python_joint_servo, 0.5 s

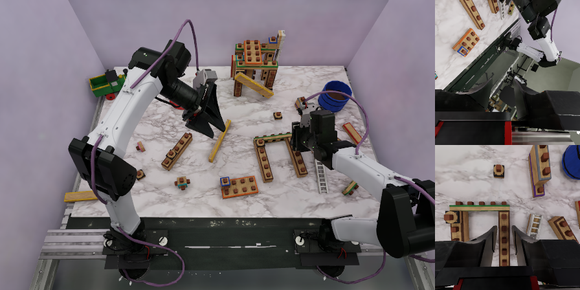R joints 10 76 38 -5 2 1, 336 -249 73, 71 9 -69, 15 -99 2, 37. L joints -24 106 116 -88 54 -15, 244 48 299, -22 -80 -56, -12 -55 83, 50. Camera -107 49 848, 48 -1 -88, -1 -100 0
right.servo_j([0.183, 1.328, 0.663, -0.084, 0.036, 0.013])
right.gripper.move(0.037)
left.servo_j([-0.418, 1.856, 2.021, -1.531, 0.947, -0.269])
left.gripper.move(0.050)

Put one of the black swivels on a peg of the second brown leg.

right.servo_j([0.191, 1.599, 1.092, -0.386, 0.034, 0.048])
right.gripper.move(0.036)
